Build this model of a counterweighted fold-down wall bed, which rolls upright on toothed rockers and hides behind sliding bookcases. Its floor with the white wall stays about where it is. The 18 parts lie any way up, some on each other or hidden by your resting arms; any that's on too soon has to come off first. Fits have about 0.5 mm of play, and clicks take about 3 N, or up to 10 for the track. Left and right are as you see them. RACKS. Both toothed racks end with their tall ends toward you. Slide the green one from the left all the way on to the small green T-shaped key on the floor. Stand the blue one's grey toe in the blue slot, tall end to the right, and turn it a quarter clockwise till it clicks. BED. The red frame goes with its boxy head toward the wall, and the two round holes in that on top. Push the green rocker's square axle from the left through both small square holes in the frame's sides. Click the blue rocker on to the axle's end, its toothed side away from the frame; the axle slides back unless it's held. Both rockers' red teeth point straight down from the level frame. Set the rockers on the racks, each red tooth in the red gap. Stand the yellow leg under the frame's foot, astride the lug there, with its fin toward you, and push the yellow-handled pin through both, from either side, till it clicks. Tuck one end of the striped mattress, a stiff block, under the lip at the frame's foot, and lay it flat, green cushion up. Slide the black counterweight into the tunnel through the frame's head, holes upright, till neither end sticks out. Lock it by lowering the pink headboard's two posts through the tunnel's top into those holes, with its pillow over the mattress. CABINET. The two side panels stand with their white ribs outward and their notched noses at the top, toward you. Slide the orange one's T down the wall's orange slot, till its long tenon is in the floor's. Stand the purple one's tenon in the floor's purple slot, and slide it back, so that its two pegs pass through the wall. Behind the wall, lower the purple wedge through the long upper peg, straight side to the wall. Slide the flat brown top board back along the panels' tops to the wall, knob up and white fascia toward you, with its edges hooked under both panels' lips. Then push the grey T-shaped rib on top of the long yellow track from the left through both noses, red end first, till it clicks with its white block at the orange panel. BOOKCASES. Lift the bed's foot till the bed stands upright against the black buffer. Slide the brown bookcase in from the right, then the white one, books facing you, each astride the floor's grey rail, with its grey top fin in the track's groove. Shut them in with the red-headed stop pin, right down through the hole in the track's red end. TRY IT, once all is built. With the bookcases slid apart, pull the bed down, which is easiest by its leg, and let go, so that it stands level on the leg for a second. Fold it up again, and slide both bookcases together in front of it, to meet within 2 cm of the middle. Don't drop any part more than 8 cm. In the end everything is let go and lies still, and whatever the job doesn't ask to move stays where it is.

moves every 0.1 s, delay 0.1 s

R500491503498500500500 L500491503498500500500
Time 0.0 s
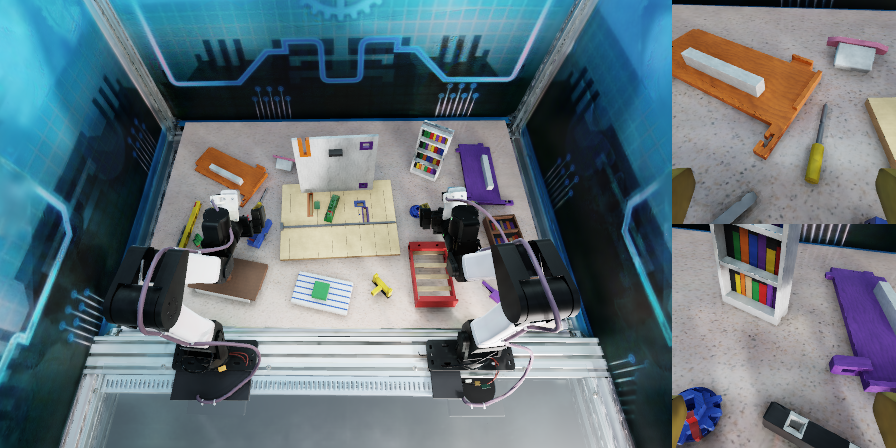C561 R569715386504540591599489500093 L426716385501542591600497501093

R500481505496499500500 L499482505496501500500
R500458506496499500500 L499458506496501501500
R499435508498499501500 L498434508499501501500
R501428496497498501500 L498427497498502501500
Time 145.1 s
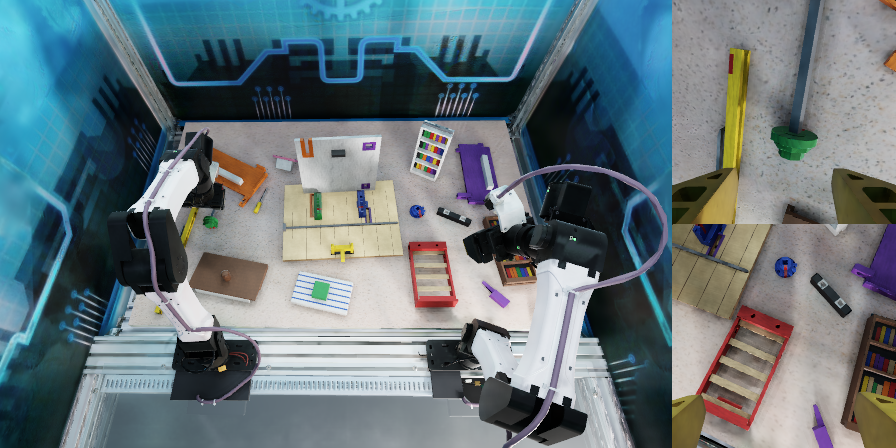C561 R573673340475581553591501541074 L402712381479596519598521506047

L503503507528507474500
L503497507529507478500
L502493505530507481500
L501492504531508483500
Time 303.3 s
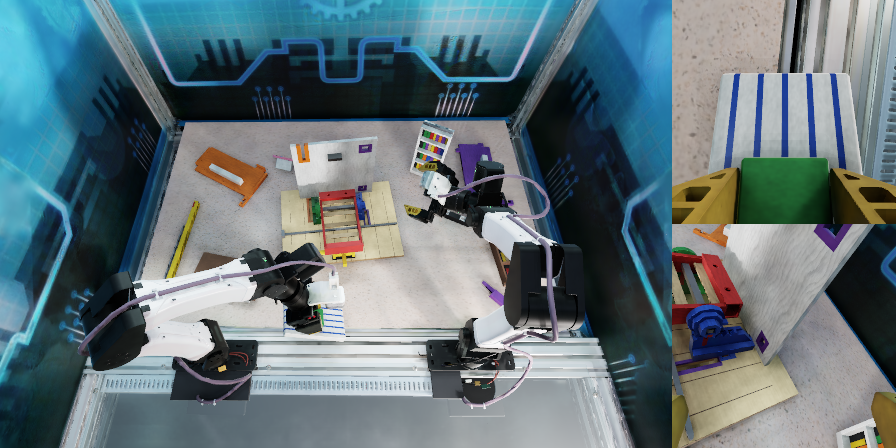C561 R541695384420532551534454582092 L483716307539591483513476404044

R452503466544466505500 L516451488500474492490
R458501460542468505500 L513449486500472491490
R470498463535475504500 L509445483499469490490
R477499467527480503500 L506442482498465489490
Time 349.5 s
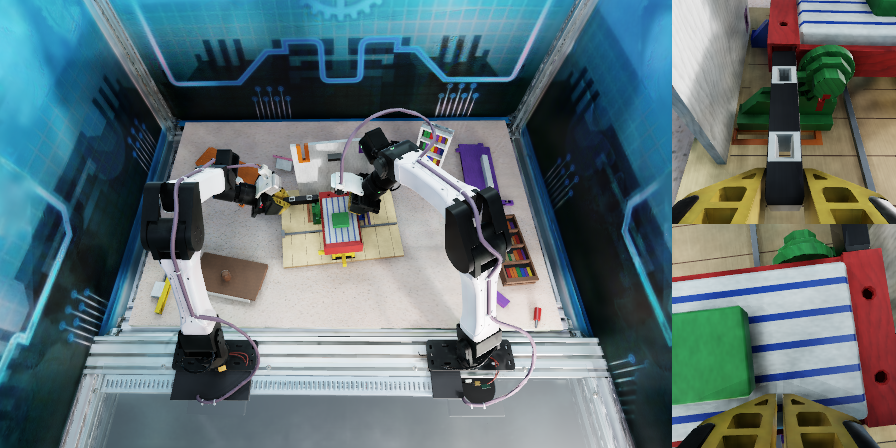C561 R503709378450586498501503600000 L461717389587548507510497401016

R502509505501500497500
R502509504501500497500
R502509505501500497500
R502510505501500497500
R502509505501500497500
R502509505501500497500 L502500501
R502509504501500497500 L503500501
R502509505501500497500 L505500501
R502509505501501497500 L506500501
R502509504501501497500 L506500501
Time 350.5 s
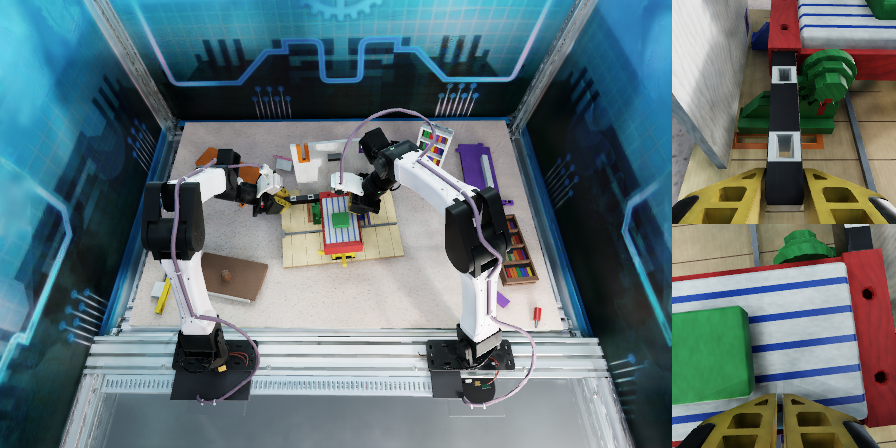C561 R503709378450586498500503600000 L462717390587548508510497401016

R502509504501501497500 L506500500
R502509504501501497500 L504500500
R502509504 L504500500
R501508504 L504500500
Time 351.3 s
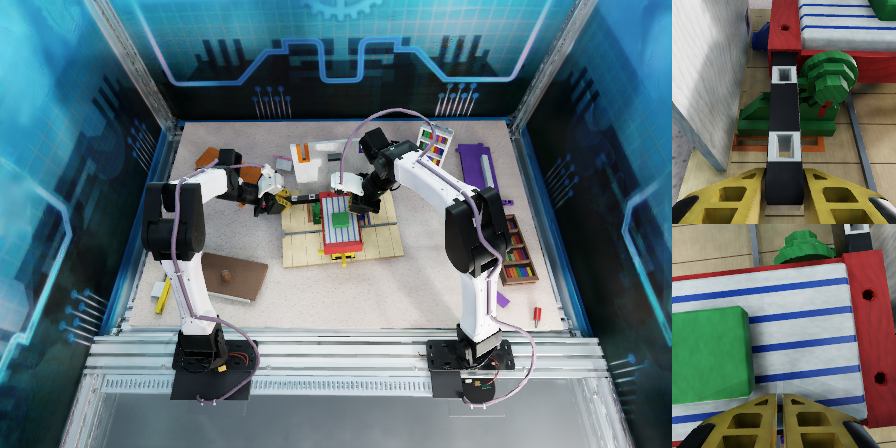C561 R503709378450586498500503600000 L462717390587548508511497401016

R501509504 L504500500
R501509504 L504500500
R501508503 L503500501
R502509503 L503500501
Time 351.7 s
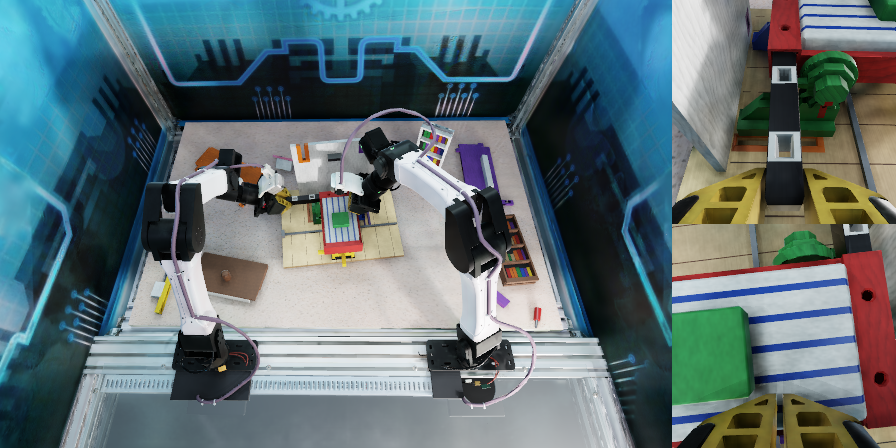C561 R503709378449586498500503600000 L463717390587548508511497401016

R502509503 L502499500
R502509503
R502509503 L497500499
R502509502 L495500499
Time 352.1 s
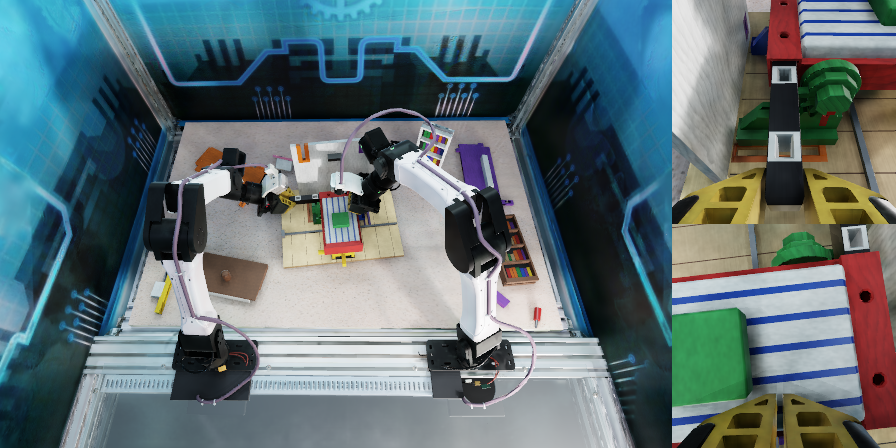C561 R503709379449586498500502600000 L465717390587548508510498401016

R502508503 L495500499
R502508502 L499500500498499499509
R502509503 L504500502
R502509502 L509500502
R502508503 L512500503
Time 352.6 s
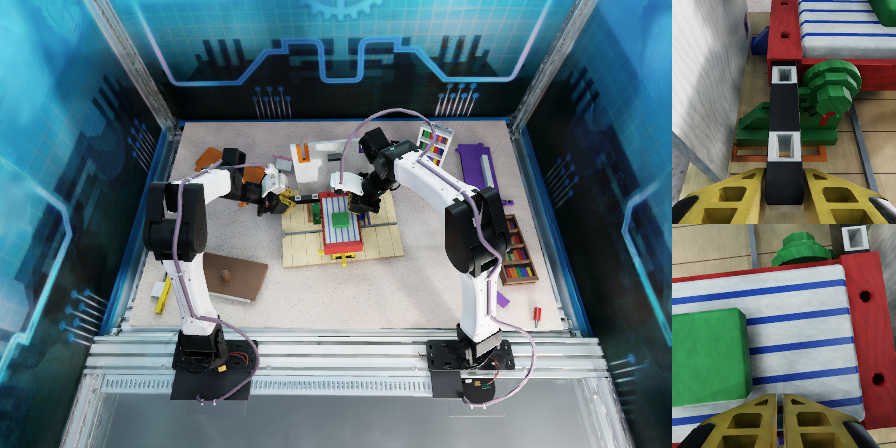C561 R503709379449586498500502600000 L465717390587548508510498401016

R502509502 L516500503
R502509502 L520500504
R502509502 L519500503
R503509502500500497500 L521500503
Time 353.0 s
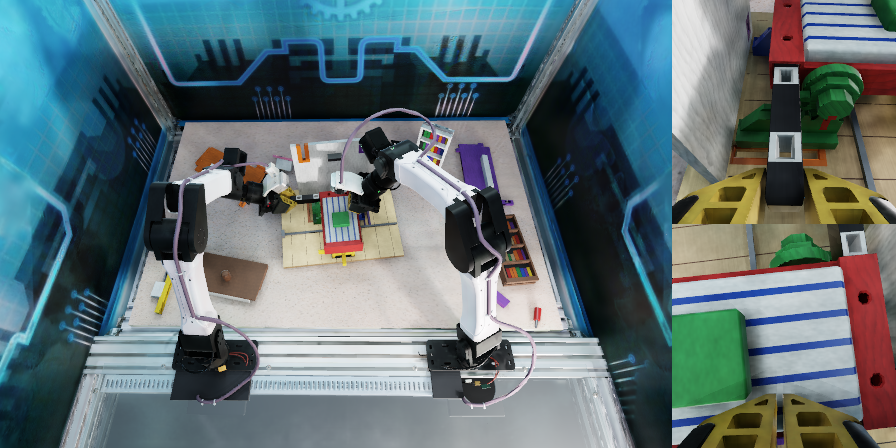C561 R503709379449586499501502600000 L466717390587548508512495401017

R503509501499500497500 L519501503
R503509500499500497500 L519501503
R503509500499500497500 L518501503
R503509499499500496500 L518501502
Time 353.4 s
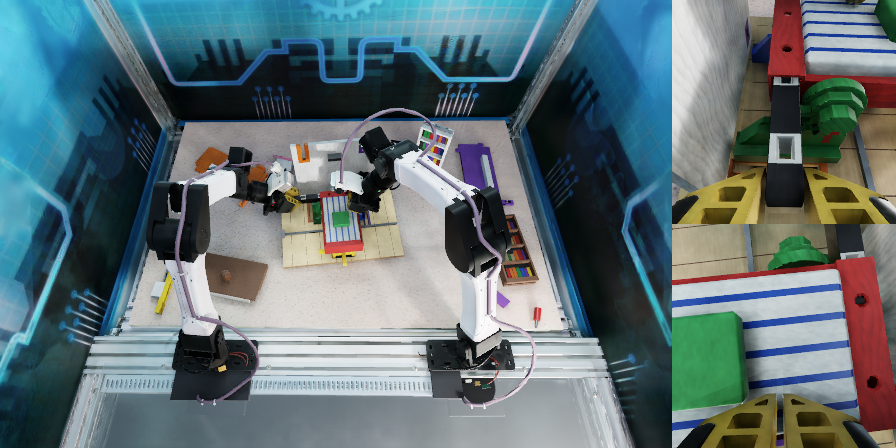C561 R502709379449586499501501600000 L469717391587548508512495401017

R503509499499500496500 L518501501
R503509499499500496500 L518501501503502500500
R504509499499501496500 L515501501
R504509499499501496500 L512502500
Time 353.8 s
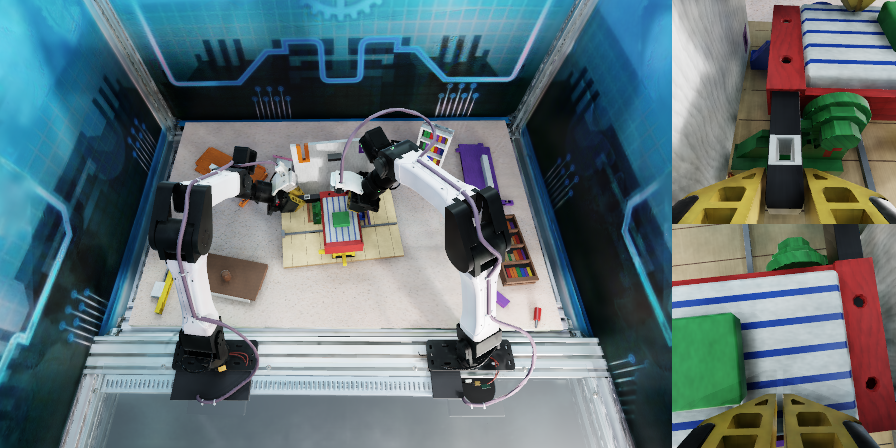C561 R502709380448586499501501600000 L471717391588548508511495401016

R504509499499501496500 L511502500
R504509499499501496500 L510502500
R504509499499501496500 L510502500
R505509499499501496500 L510501500
R505509499499501496500 L509501500
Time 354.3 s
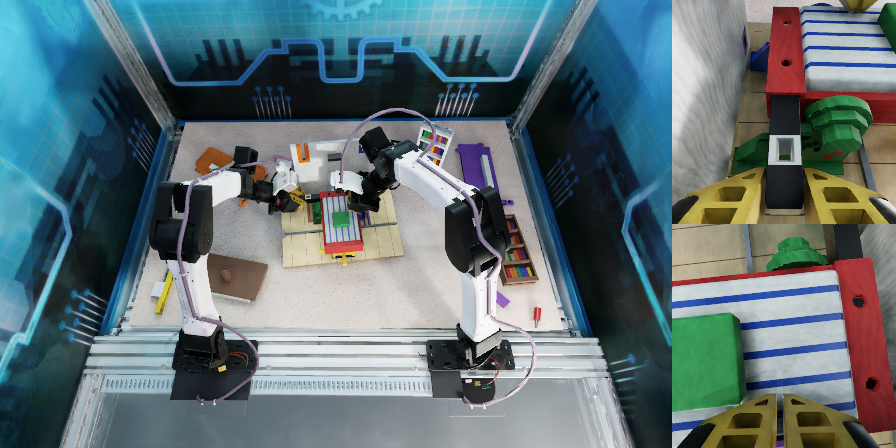C561 R502709380448586499501501600000 L472717391588548508511496401016

R505509499499501496500 L505502500
R504509499499501496500 L499503500
R505509499499501496500 L496503500
R505508499499501496500 L496502499
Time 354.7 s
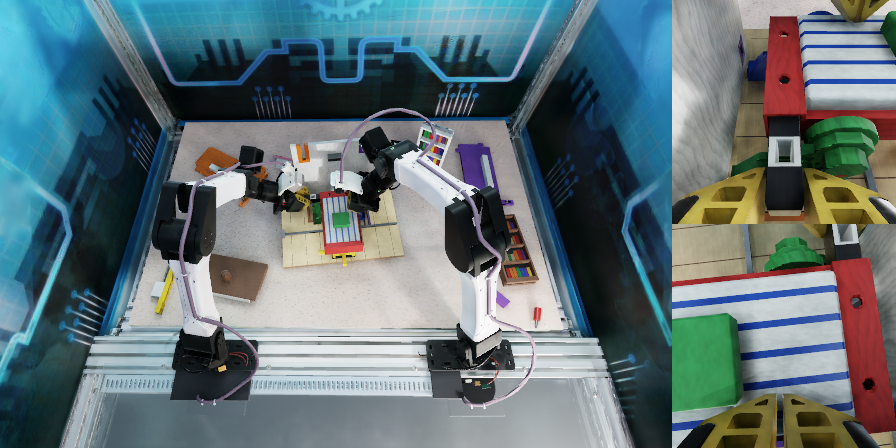C561 R502709380448586499500501600000 L475716391588548507509498400016

R505509499499501496500 L496502499
R505509499499501496500 L496502499
R505509499499501496500 L496502499
R505508499499501496500 L496502499
R505508499499501496500 L497502499
R505508499499501496500 L498502498
R505509499499501496500 L498502498
R505509499499501496500 L499501499
R505508499499501496500 L500500500
R505508499499501496500 L500500500500500500514
R505509499499501496500 L500500500500500500508
R505509499499501496500
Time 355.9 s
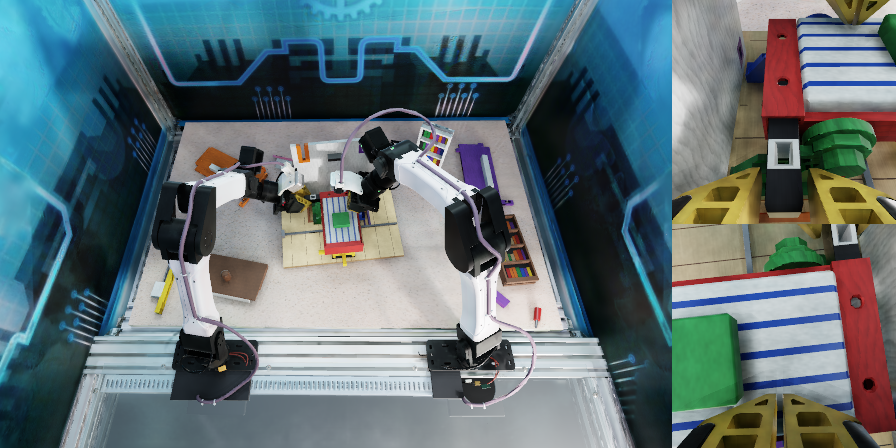C561 R502709380448586499500501600000 L476716391588547507509498400024

R505509499498501496500 L499502502
R505509499498501496500 L498503502
R505509499499501496500 L498502502
R505509499499501496500 L498502502
R505509499498501496500 L498502503
R505509499499501496500 L498502503
R505508499499501496500 L498502503
R505508499499501496500 L499502503
R505508499499501496500 L499502502
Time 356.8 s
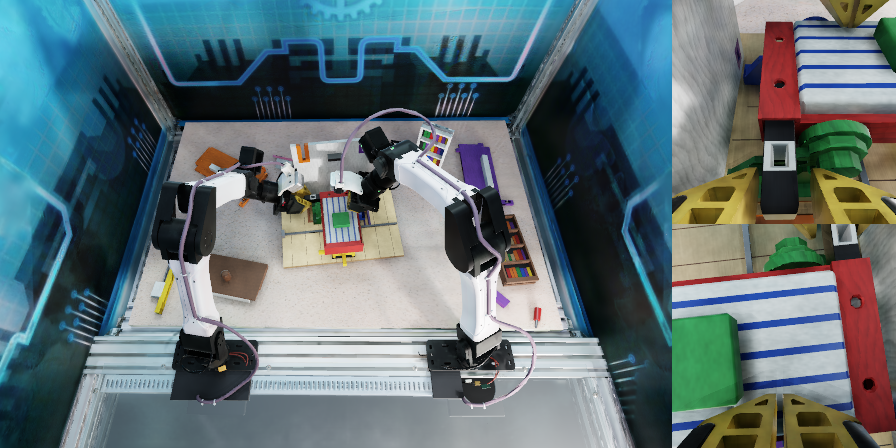C561 R502709380448586499500501600000 L476716390588546506509497400025

R505509499498501496500 L499501502
R505509499498501496500
R505508499499501496500
R504509498498501496500
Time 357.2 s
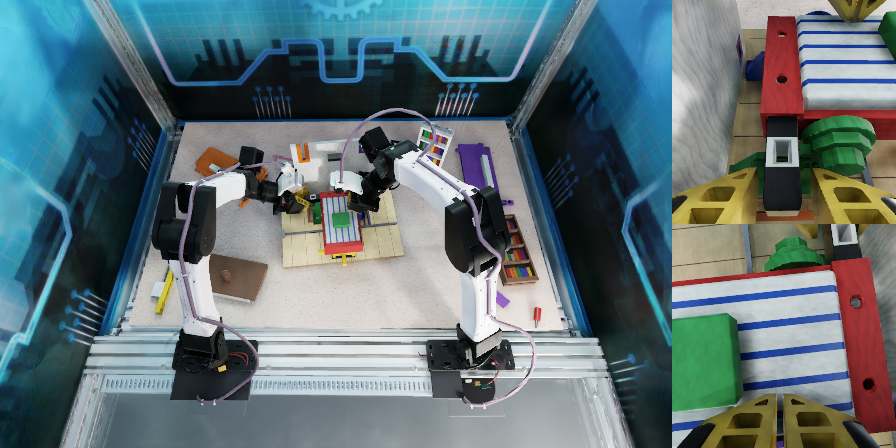C561 R502709380448586499500501600000 L475717391588547507509498400025

R504508498498501496500
R505508499499501496500
R505508499499501496500
R505509499499501496500
R505509499499501496500 L495496500
R505508499499501496500 L489492498501501500500
R505509499498501496500 L482488498
R505509499498501496500 L479483498
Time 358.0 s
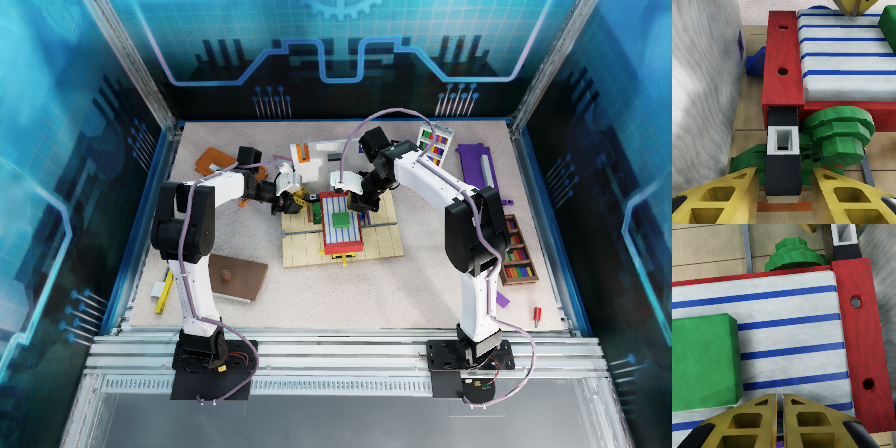C561 R502709380448586499500501600000 L473717391587548507510498400025

R505508499499501496500 L477480498506502500500
R505508499499501496500 L476477496510503500500
R505508499498501496500 L485480495508504499500
R505509499498501496500 L495483495506504498500
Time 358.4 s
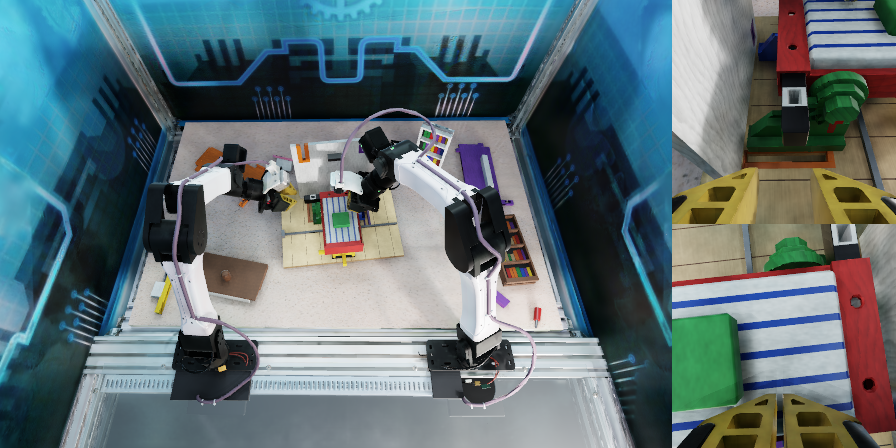C561 R502709380448586499500501600000 L464714392586550510510502401025

R505508498499501496500 L502489495503503498500
R504509498499501496500 L504490495501503498500
R505509498498501496500 L501491496514504501500
R505508499498501496500 L498492497526506504500
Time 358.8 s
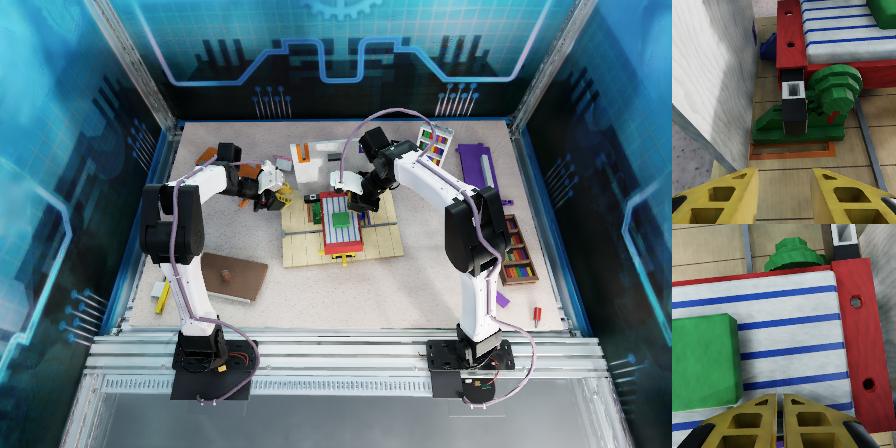C561 R502709380448586499500501600000 L463713391586550511508507401025

R505508499499501496500 L498496498535507506475
R504508498499501496500 L499501502539507508475
R505509499498501496500 L507508507528505506492
R505509499498501496500 L515511509517503504500
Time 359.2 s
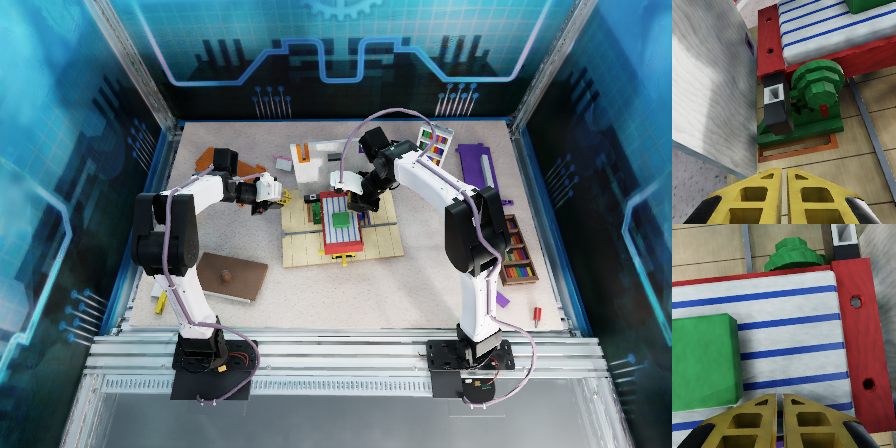C561 R502709380448586499500501600000 L462712388585550518502532405000

R505509499499501496500 L514508509510501502500
R505508498499501496500 L511508504506501501500
R505508499499501496500 L505509502
R505508499499501496500 L502509502
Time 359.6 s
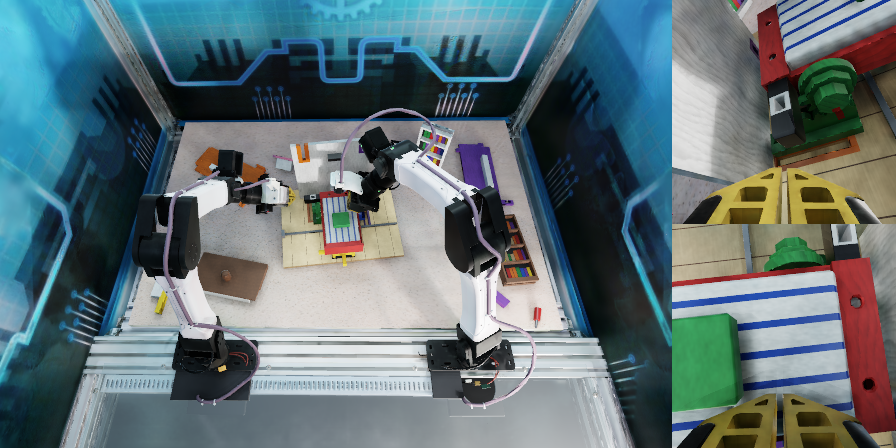C561 R502709380448586499500501600000 L465712390584549521498543410000

R505509499498501496500 L502509501
R505509499498501496500 L502509500
R505509499498501496500 L502509499
R505508498499501496500 L502508499
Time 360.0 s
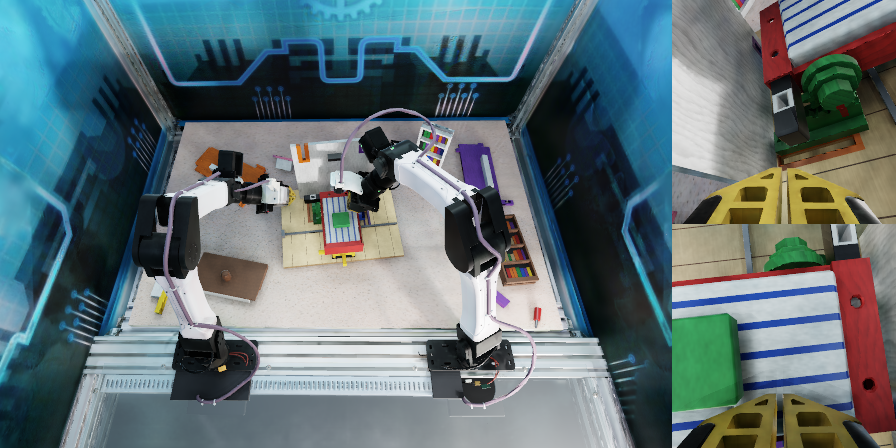C561 R502709380448586499500501600000 L465712391584549523498545410000

R505508498499501496500 L502506500
R505508498498501496500 L501505500
R505509499498501496500 L500505499
R505509499499501496500 L500504499
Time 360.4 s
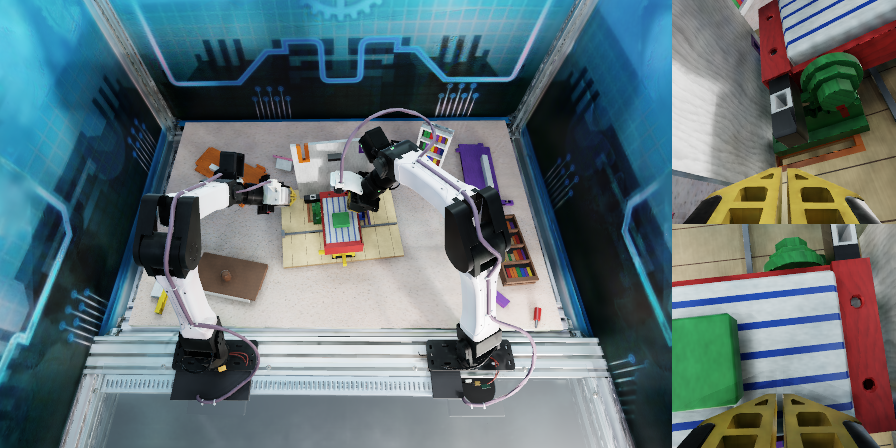C561 R502709380448586499500501600000 L465713391584549523499544410000

R505508499499501496500 L500502499
R505509498498501496500
R505509499498501496500
R505508498499501496500
R504509498498501496500 L507500501499499500500
R505509498498501496500 L515500503499498501500
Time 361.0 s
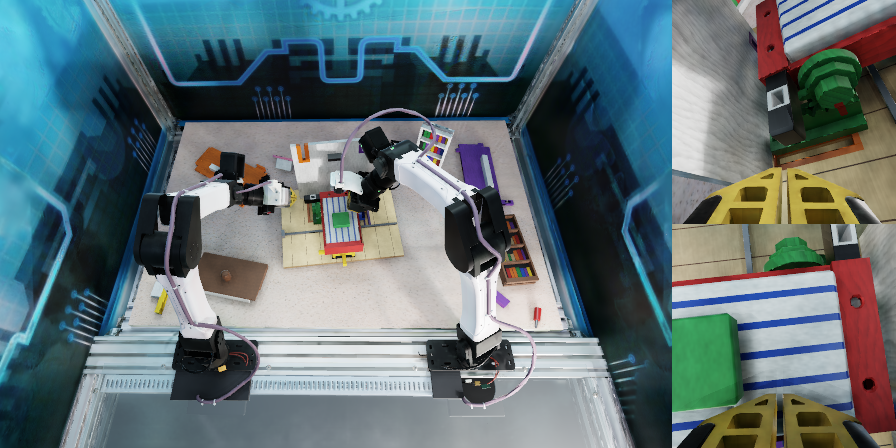C561 R502709380448586499500501600000 L466714391584549523499544410000

R505509499499501496500 L516499503
R505509499499501496500 L514499504
R505508498499501496500 L510499505
R505508499498501496500 L509499506
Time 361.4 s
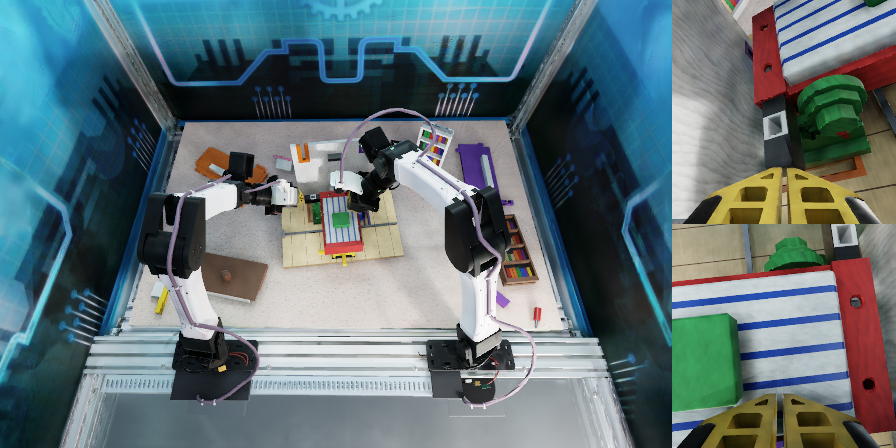C561 R502709380448586499500501600000 L471714391583550522499542409000

R505508499498501496500 L514499505
R505509499498501496500 L517498505
R505509498498501496500 L518498505
R505508498498501496500 L516496506503500499500
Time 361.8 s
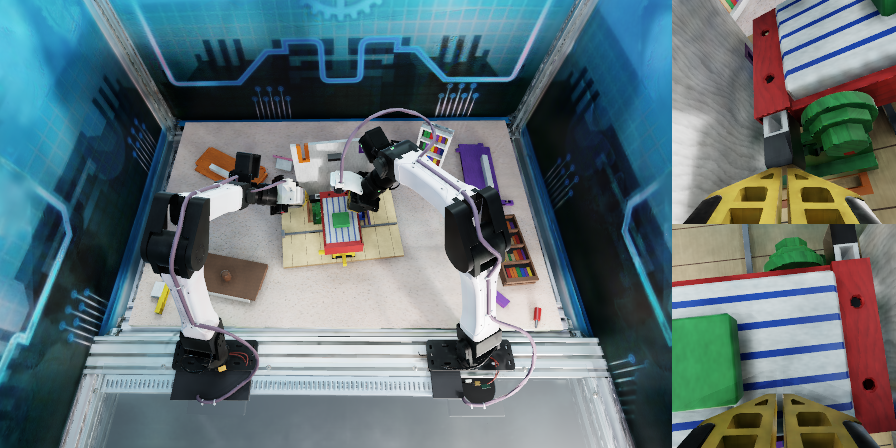C561 R502709380448586499500501600000 L475715391583551522499541409000

R504508498498501496500 L511495506503500499500
R504508498498501496500 L509494507503499499500
R505509498498501496500 L509494507503499499500
R505509499499501496500 L511494507504500499500
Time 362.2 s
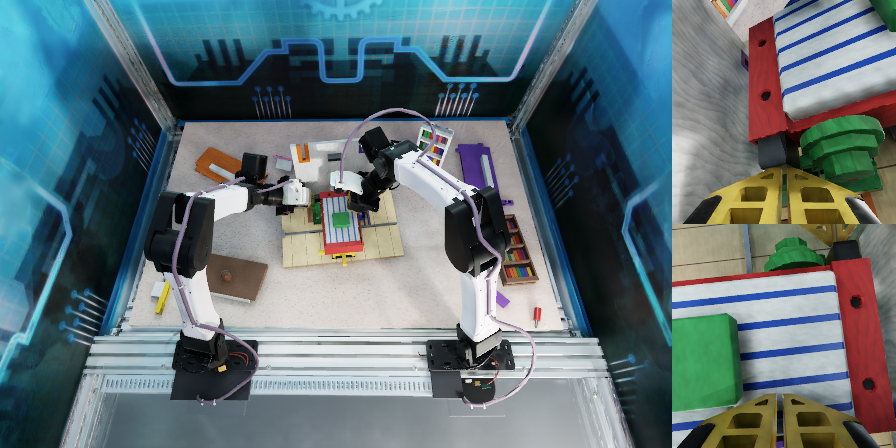C561 R502709380448586499500501600000 L478715391583551522499541409000

R505508499499501496500 L512494506504501499500
R505509498498501496500 L512493506504501499500
R505509499498501496500 L509492506504501499500
R505509499498501496500 L507492506504501499500
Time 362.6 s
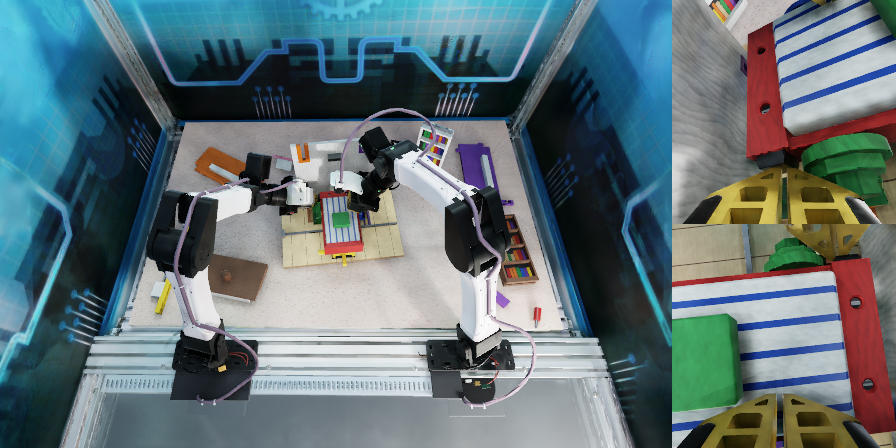C561 R502709380448586499500501600000 L480715391583551523499541409000

R505508498498501496500 L506493505503501499500
R504508498499501496500 L506493505503501499500
R504508498498501496500 L506493505503501499500
R505509498498501496500 L506493505503501499500
R506509499499501496500 L506493505503501499500
R505508499499501496500 L505493504503501499500
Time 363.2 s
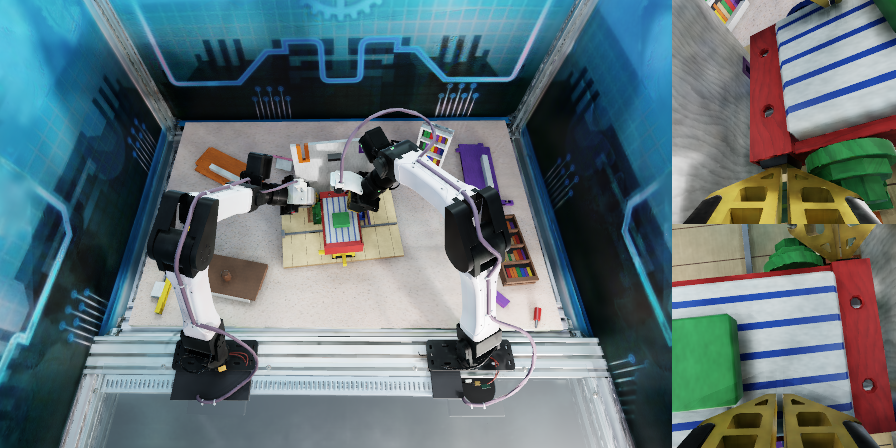C561 R502709380448586500500501600000 L481715392583551523499542409000

R505509498498501496500 L503495503
R505509498498501496500 L501496502
R505508498498501496500 L500496502
R505508498498501496500 L500497501
R505509498498501496500 L500497501
R505508498498501496500 L501497501
R505508498498501496500 L500497501
R505509498498501496500 L500497501
R505508498498501496500 L500497501
R505508498498501496500 L501497501
R505508498498501496500 L501497501
R505509498498500496500 L501497501
R505509498498500496500 L502497501
R505508498498501496500 L502497501
R505508498498501496500 L502497501
R504509498498501496500 L502497501
R504508498498501496500 L502497501
R505508498498501496500 L502497501
R505508498498501496500 L502497501
R505509498498501496500 L502497501
R505509498498501496500 L502497501
R505508498498501496500 L502497501
R505508498498501496500 L501497501
R505509498498500496500 L501497501
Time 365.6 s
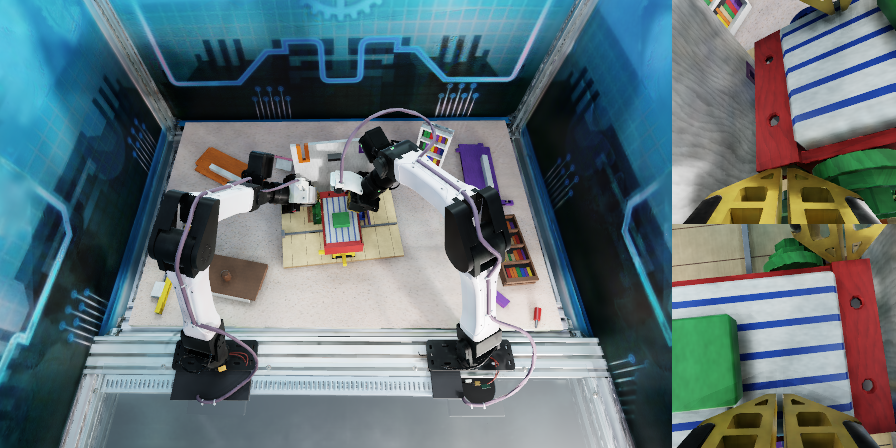C561 R502709380448586500500501600000 L482714392583551523499543410000

R505509498498501496500 L501497501
R505508498498501496500 L501498501
R504508498498501496500 L502498501
R505509498498501496500 L503498501
R505508498498501496500 L503498501
R505508498498501496500 L503498501
R505509498498501496500 L503498501
R505508498498501496500 L503498501
R505509498498501496500 L503498501
R504509498498500496500 L503498501
R505509498498500496500 L503498501
R505508498498501496500 L503498501
R505508498498501496500 L503498501
R504508498498501496500 L503498501
R504508498498501496500 L503498501
R505509498498501496500 L503498501
R505508498498501496500 L503498501
R505509498498501496500 L504498501
R505509498498501496500 L505498502
R505508498498501496500 L505498501
R505508498498501496500 L505498501
R505508498498501496500 L505498501
R505509498498501496500 L505498501
R505508498498500496500 L505498501
R505509498498500496500 L505498501
R505509498498501496500 L505498501
R504508498498501496500 L505498501
R504509498498501496500 L505498501
R505509498498501496500 L505498501
R505508498498501496500 L505498501
R505509498498501496500 L505498501
R505509498498501496500 L505498501
R505508498498501496500 L507498501
R505509498498501496500 L508497502
R505508498498500496500 L508497502
R505509498498501496500 L508497501
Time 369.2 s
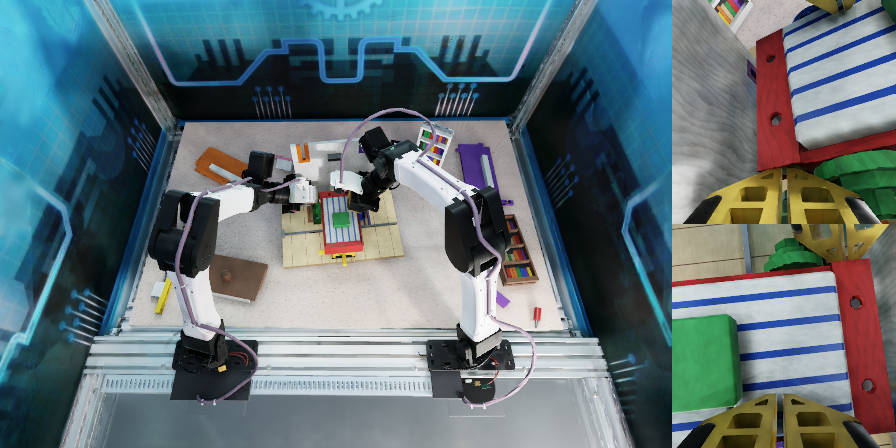C561 R502709380448586500500501600000 L482715393583551524500542409000

R504509498498501496500 L508497501
R504508498498501496500 L508497501
R505509498498501496500 L508497501
R505509498498501496500 L508497500502502499500
R505508498498501496500 L508497500502502499500
R505508498498501496500 L508497500502502499500
R505508498498501496500 L508497501502502499500
R505509498498501496500 L508497501502502499500
R505509498498501496500 L507497501502502499500
R505508498498500496500 L508497500502502499500
R505509498498500496500 L508497500502502499500
R503503498499500497500 L500499499501502500500
R502498498499500498500 L492501497500501501500
R503492497 L483498495
R505487497 L475495493
R504486498 L475495492
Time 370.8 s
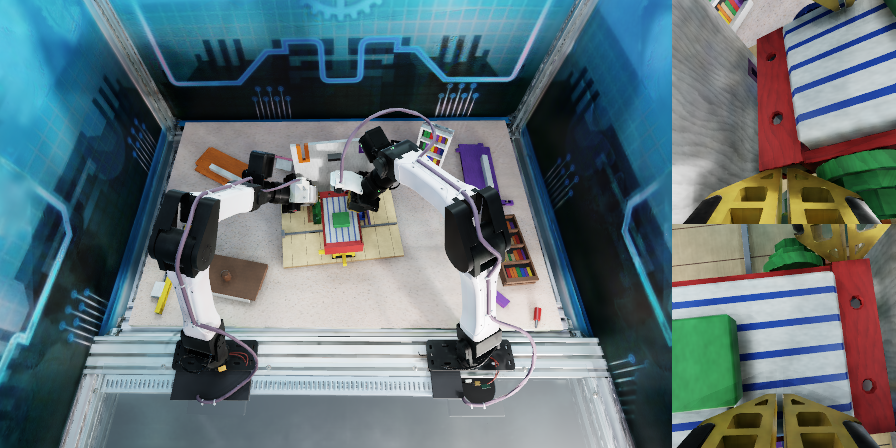C561 R502709380448586500500501600000 L481714393583551524499544410000

R505480497 L473494491497500500500
R506474496 L471496489494498501500
R506470496 L469500488492497502500
R504467496 L470504486491496503500
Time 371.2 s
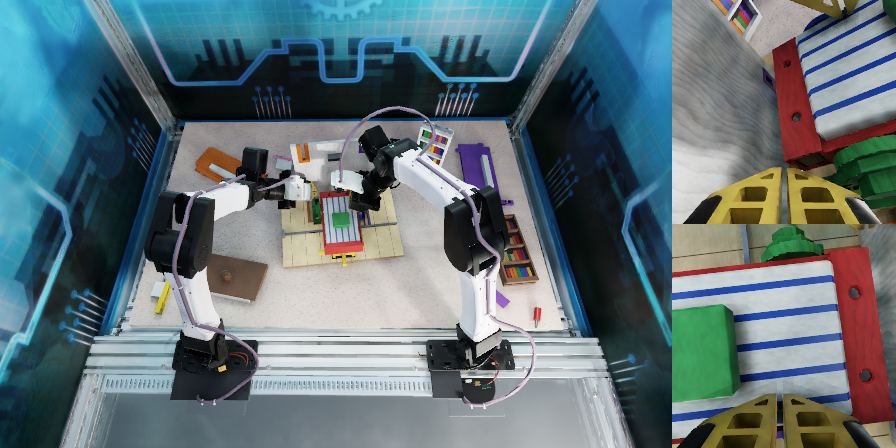C561 R504709380452588499501501600000 L479710394585547525498549413000

R502466497501499503500 L474507484490496504500
R502467498501499504500 L479510483489497504500
R502467499502500504500 L480512482488497504500
R501466500502500504500 L480514483487497504500
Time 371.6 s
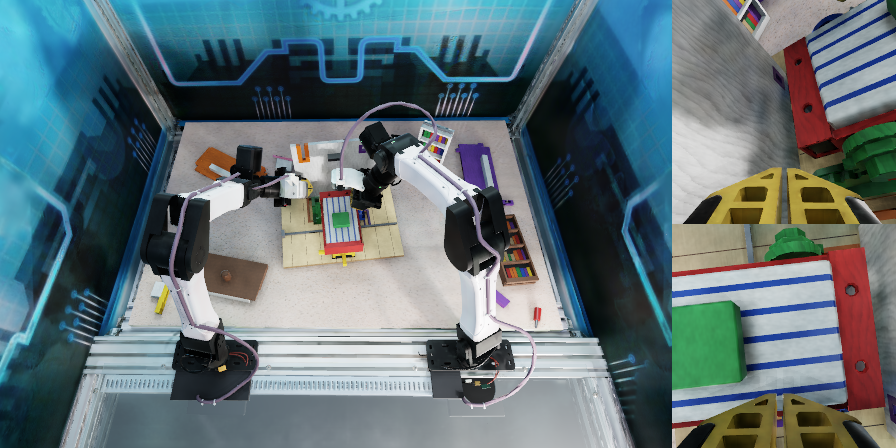C561 R504706380453588499501502600000 L477708395585546526499551414000

R501465499502500505500 L480514483488497504500
R500467499502499505500 L481513484488497504500
R500471498502499504500 L483513484489497503500
R499472497502499504500 L489514484489498503500
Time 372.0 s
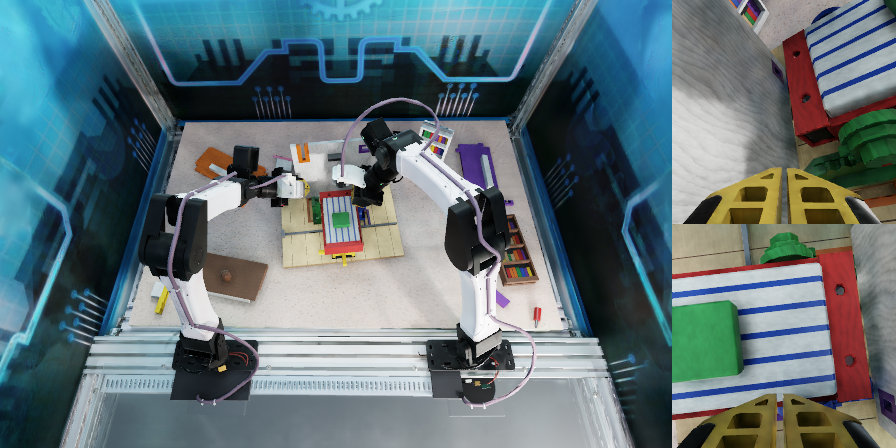C561 R505704381453588499501501600000 L474708395584547527500550413000

R498473497502499505500 L494515483489499503500
R498473497502499505500 L497515486490499502500
R498473497502499505500 L498512490492499502500
R498475497502499505500 L498507494495499501500
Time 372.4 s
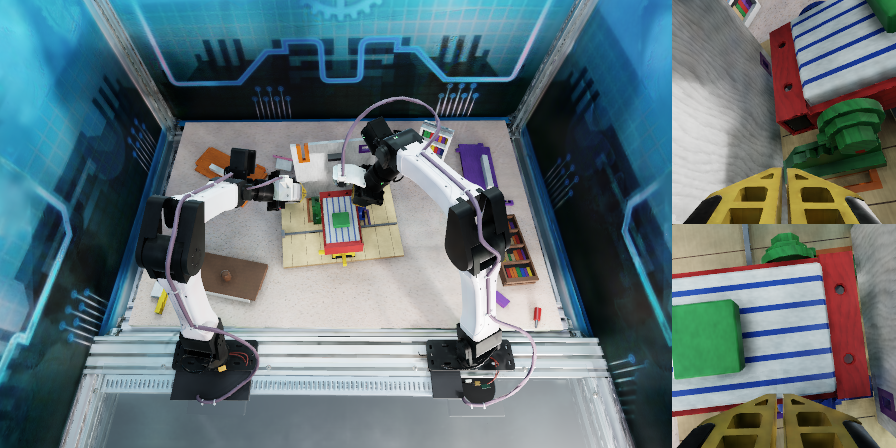C561 R505703381453588499501501600000 L472710391583550524500544410000

R498479497502500504500 L499503499
R498482496501500504500
R498484497502500503500
R498488499502500503500
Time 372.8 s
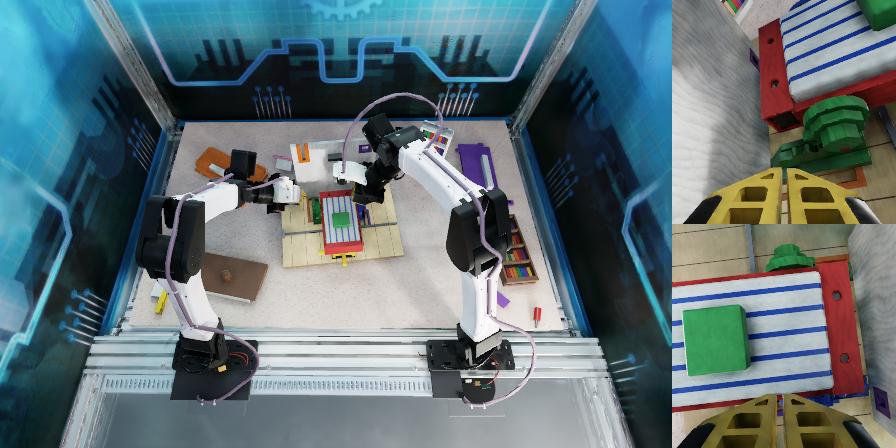C561 R505700380451587499501501600000 L472711390583551523499542409000

R499494500
hold
R500503501
R500503501
